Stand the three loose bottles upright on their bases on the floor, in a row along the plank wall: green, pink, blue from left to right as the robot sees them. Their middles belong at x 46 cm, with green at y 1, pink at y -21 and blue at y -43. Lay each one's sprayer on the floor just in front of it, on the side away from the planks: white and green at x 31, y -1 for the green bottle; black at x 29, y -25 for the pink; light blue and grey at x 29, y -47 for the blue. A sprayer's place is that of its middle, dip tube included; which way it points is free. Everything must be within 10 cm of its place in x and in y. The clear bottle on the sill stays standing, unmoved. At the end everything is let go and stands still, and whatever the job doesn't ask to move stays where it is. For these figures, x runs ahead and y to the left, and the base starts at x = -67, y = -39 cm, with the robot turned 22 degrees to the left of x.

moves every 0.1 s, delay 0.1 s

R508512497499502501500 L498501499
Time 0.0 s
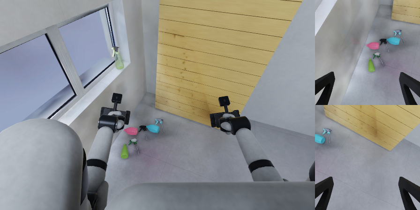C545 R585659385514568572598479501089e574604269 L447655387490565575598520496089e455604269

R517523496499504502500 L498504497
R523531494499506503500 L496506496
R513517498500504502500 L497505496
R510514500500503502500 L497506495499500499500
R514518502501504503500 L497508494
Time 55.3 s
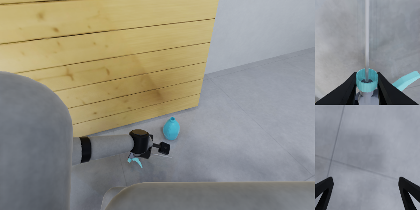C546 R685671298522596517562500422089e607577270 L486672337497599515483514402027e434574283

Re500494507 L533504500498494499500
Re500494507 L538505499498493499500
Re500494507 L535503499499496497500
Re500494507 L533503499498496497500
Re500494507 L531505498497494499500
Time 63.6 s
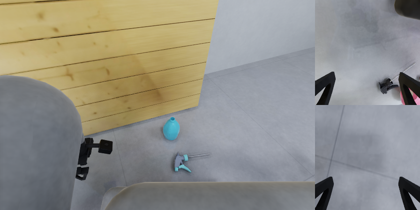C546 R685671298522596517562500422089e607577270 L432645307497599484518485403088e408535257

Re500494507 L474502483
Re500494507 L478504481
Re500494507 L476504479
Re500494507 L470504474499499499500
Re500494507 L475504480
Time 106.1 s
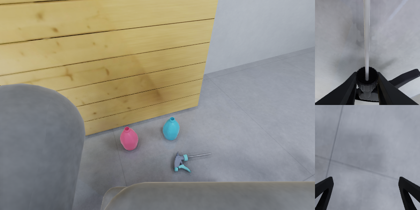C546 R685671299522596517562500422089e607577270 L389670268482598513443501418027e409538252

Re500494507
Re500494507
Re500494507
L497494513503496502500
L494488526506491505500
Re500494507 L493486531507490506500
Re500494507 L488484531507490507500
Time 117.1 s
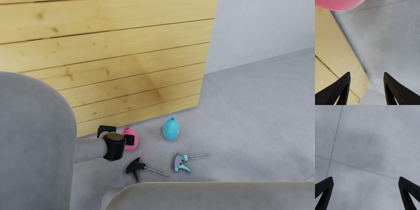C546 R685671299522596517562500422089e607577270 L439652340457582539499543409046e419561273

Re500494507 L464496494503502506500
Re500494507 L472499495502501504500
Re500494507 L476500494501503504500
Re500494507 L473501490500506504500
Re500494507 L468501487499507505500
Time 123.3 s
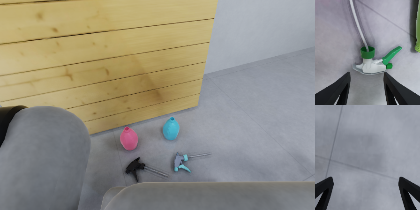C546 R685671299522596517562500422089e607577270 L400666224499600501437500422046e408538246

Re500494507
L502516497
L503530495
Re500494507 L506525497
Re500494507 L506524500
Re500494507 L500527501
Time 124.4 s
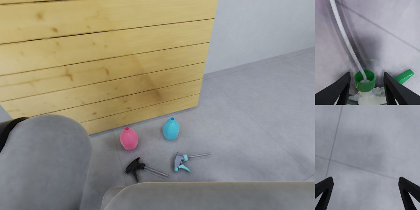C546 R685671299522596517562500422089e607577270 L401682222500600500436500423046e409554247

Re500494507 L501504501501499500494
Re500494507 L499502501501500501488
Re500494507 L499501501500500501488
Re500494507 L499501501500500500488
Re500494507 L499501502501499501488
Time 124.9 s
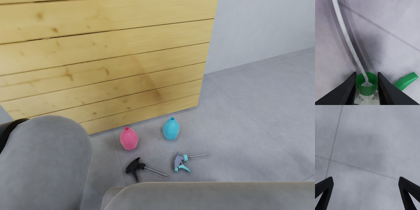C546 R685671299522596517562500422089e607577270 L401683222500600500436500423028e409555247

Re500494507 L498501502501499501488
Re500494507 L499501502500500501488
Re500494507 L499501501500500501494
Re500494507 L498501502500500501494
Re500494507 L498488503501499501494
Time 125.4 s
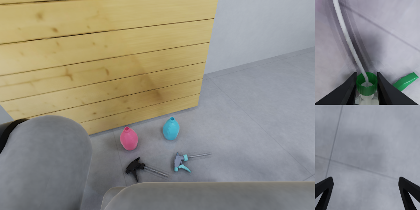C546 R685671299522596517562500422089e607577270 L401683222500600500436500423027e409554247

Re500494507 L498474503501499501504
Re500494507 L496465502
Re500494507 L487463509502501503500
Re500494507 L488478510502501503500
Re500494507 L493492507
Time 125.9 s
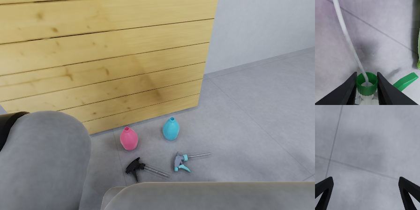C546 R685671299522596517562500422089e607577270 L403671220502600500437501422027e408544247

Re500494507 L497501506
Re500494507 L497501506
Re500494507 L497501506
Re500494507 L498501506
Re500494507 L498501506
Re500494507 L497501506
Re500494507 L497501506
Re500494507 L497501506
Re500494507 L498501506
Re500494507 L498501504
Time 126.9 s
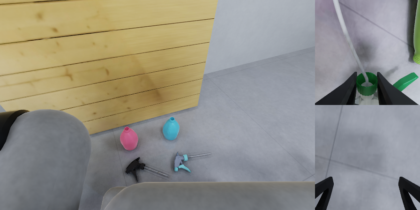C546 R685671299522596517562500422089e607577270 L402670221500600500437500422027e408542247

Re500494507 L499501502
Re500494507 L499501502
Re500494507 L499501502
Re500494507 L499501502
Re500494507 L499501502
Re500494507 L499501502
Re500494507
Re500494507
Re500494507
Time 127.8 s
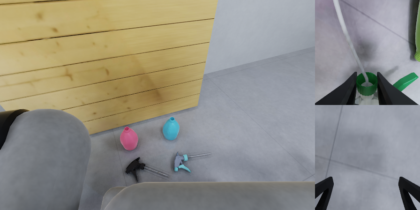C546 R685671299522596517562500422089e607577270 L401670221500600500437500422027e408541247

Re500494507
Re500494507
L499499515502496502500
L497497530504492504500
Re500494507 L495496540506489506500
Re500494507 L491496526504493505500
Re500494507 L493497526504493504500
Re500494507 L495498530504490504500
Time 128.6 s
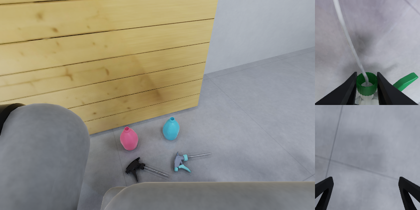C546 R685671299522596517562500422089e607577270 L401669233494600506446502416027e408538247

Re500494507 L495498539505489505500
Re500494507 L496498541505488505500
Re500494507 L497498539504487504500
Re500494507 L498499535504488503500
Re500494507 L499500537504487503500
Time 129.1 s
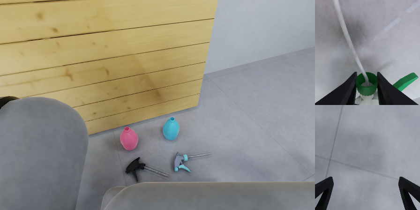C546 R685671299522596517562500422089e607577270 L400668250485598510463504407027e408535248

Re500494507 L502501536503486502500
Re500494507 L505502535503488500500
Re500494507 L508503535503488500500
Re500494507 L509504534502485500500
Re500494507 L511504531502488498500
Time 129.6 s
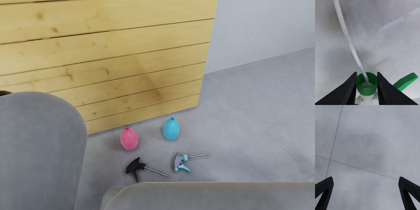C546 R685671299522596517562500422089e607577270 L400668266479597509485506401027e408535250

Re500494507 L513504532502488497500
Re500494507 L514505531501486497500
Re500494507 L513505529501488497500
Re500494507 L519506530501489495500
Re500494507 L520507528500487495500
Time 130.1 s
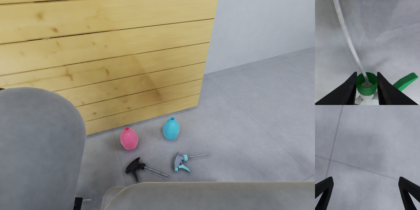C546 R685671299522596517562500422089e607577270 L406669280482598507507508401027e408539253

Re500494507 L518506527500488495500
Re500494507 L521507527500489494500
Re500494507 L524509525499488493500
Re500494507 L523509525499490494500
Re500494507 L525511524499491493500
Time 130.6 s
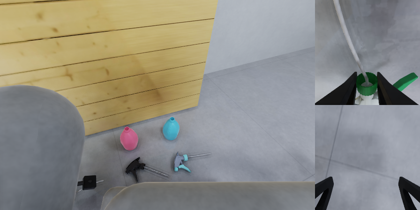C546 R685671299522596517562500422089e607577270 L416672293490599503528505404027e409545257

Re500494507 L525515522498490492500
Re500494507 L520513517499492494500
Re500494507 L513517507499496496500e502521501
Re500494507 L506523496498498498500e502523499
Re500494507 L501523491
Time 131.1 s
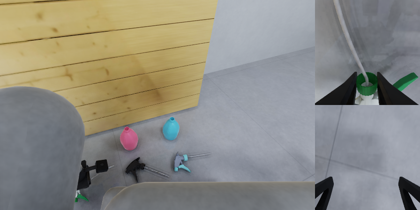C546 R685671299522596517562500422089e607577270 L425677305499600503539503408027e411553261

Re500494507 L503519490
Re500494507 L503512494499500499520
Re500494507 L502506497499499499520
Re500494507 L501504497499499499515
Re500494507 L501504496
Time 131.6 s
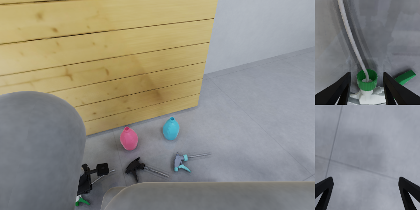C546 R685671299522596517562500422089e607577270 L424681303499600501539501408045e411557261

Re500494507 L501504497
Re500494507 L501504496
Re500494507 L501504496
Re500494507 L501489497
Re500494507 L501474497
Re500494507 L500465497
Re500494507 L492462501
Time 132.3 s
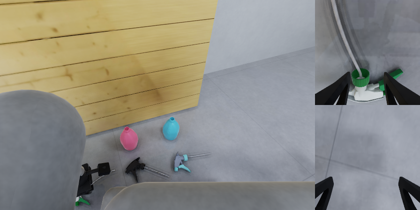C546 R685671299522596517562500422089e607577270 L427676301501600500539499408046e410553260

Re500494507 L494476501
Re500494507 L496493499
Re500494507 L497502497
Re500494507 L499503497
Re500494507 L500502497
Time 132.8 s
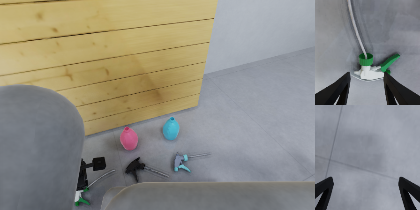C546 R685671299522596517562500422089e607577270 L425667302500600500539501408046e409545258

Re500494507 L500502498
Re500494507 L500502498
Re500494507 L500502498
Re500494507 L499502498
Re500494507 L500502498
Re500494507 L500502498
Re500494507 L499502498
Re500494507 L499502498
Re500494507 L500502499
L496500488500493497508
L492497478500486493508
Re500494507 L484497473500482494505
Re500494507 L482500470499481495500
Re500494507 L484502471498480496500
Re500494507 L482502470497480497500
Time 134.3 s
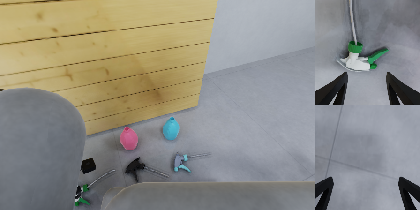C546 R685671299522596517562500422089e607577270 L421665294509600501561495421053e408539255

Re500494507 L481503469496481497500
Re500494507 L481503468496481497500
Re500494507 L480503467496480498500
Re500494507 L480502467496480498500
Re500494507 L480502466496481498500
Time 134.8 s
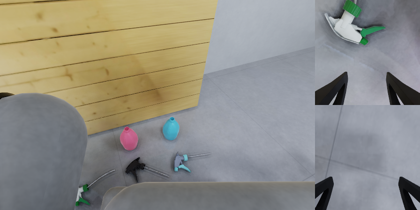C546 R685671299522596517562500422089e607577270 L413665280515599499583487446053e408535252

Re500494507 L480502465495481499500
Re500494507 L481503463495480499500
Re500494507 L483503463495480499500
Re500494507 L483502461495481499500
Re500494507 L483502461495481499500
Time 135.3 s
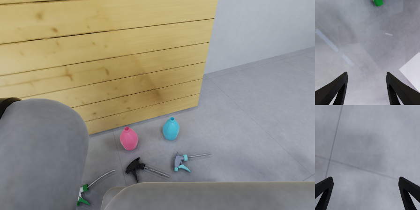C546 R685671299522596517562500422089e607577270 L404665265518598498596482478053e408532250

Re500494507 L483502461495481500500
Re500494507 L483502461495481500500
Re500494507 L490502474496488500500
Re500494507 L489502473496489501500
Re500494507 L489502468496485501500
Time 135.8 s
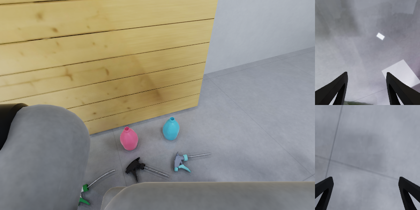C546 R685671299522596517562500422089e607577270 L397665249520598496598481508053e408532249

Re500494507 L490502472497488501500
Re500494507 L490501469496488501500
Re500494507 L489502469497485502500
Re500494507 L490502473497489502500
Re500494507 L492502468496488502500
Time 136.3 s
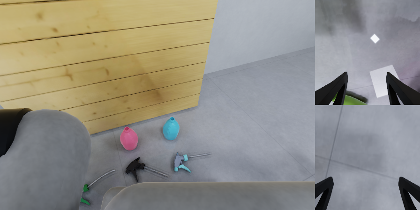C546 R685671299522596517562500422089e607577270 L393665237519598495594483531053e408533248

Re500494507 L490502468496484502500
Re500494507 L491502472496489502500
Re500494507 L494502468496489502500
Re500494507 L493502466496485503500
Re500494507 L493502469496489503500
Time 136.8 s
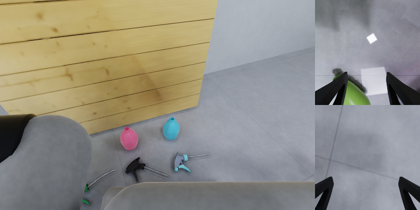C546 R685671298522596517562500422089e607577270 L389665224517598494585488552053e408535248

Re500494507 L495502471496490503500
Re500494507 L495503475497488503500
Re500494507 L495503473497489503500
Re500494507 L497502478497494502500
Re500494507 L498503483498495502500
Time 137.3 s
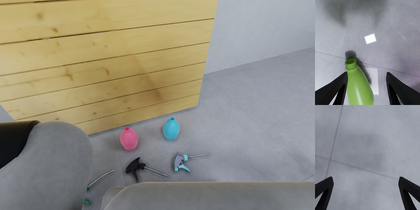C546 R685671299522596517562500422089e607577270 L386665212514599491574495567053e408539247

Re500494507 L497503486499494502500
Re500494507 L497502483498494502500
Re500494507 L498501484498496502500
Re500494507 L498502486498496502500
Re500494507 L498502488499496502500
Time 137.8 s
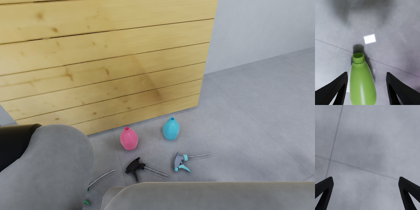C546 R685671299522596517562500422089e607577270 L386665207513599491568498574053e407541246

Re500494507 L498502488499497501500
Re500494507 L498502487498497501500
Re500494507 L498501489498497501500
Re500494507 L500501492
Re500494507 L500501494
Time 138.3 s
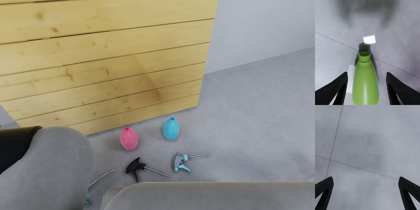C546 R685671299522596517562500422089e607577270 L384665204511599491564500577053e407542246

Re500494507 L500501494
Re500494507 L500501494
Re500494507 L500502494
Re500494507 L500502495
Re500494507 L500501497
Re500494507 L500501498
Re500494507 L500501498
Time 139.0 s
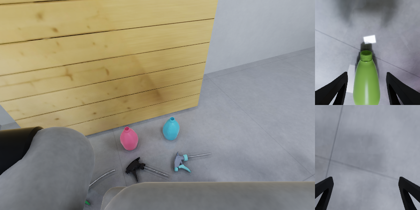C546 R685671299522596517562500422089e607577270 L384665203511599490564501577053e407542246

Re500494507 L500501498
Re500494507 L500501498
Re500494507 L500501498
Re500494507
Re500494507
Re500494507
Re500494507
L501515499
L503529497
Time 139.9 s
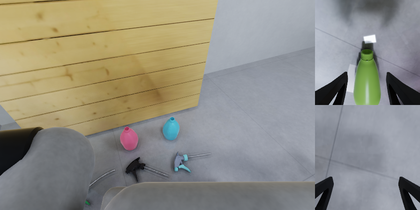C546 R685671299522596517562500422089e607577270 L384666202511599489564501577053e408544246

Re500494507 L507537497
Re500494507 L510535497
Re500494507 L506525496500499500500
Re500494507 L503518497
Re500494507 L502514497
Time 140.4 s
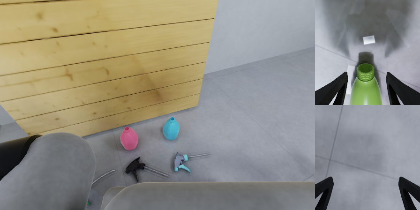C546 R685671299522596517562500422089e607577270 L387679201512599490563500578053e408555244

Re500494507 L500512499
Re500494507 L501507500500500500494
Re500494507 L501504500499500500494
Re500494507 L500502500499500500488
Re500494507 L499502500500500500488
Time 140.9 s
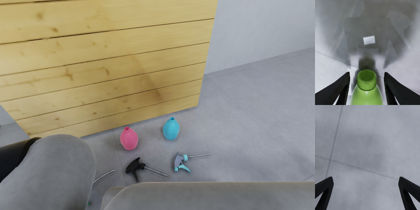C546 R685671299522596517562500422089e607577270 L387682200512599490563500578045e409559243

Re500494507 L499502501500500500488
Re500494507 L500501501500500500488
Re500494507 L501502501500500500488
Re500494507 L500501501500500500488
Re500494507 L499501501500500500488
